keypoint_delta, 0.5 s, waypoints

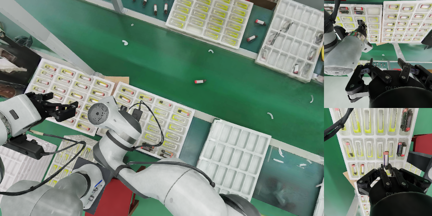R -204 829 56, -3 100 0, -36 -1 -93, 22. L -325 532 106, 18 88 44, -94 2 34, 88. Camera 930, -1 99 14, 100 1 0

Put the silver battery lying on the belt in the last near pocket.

R467500487498501479514501520
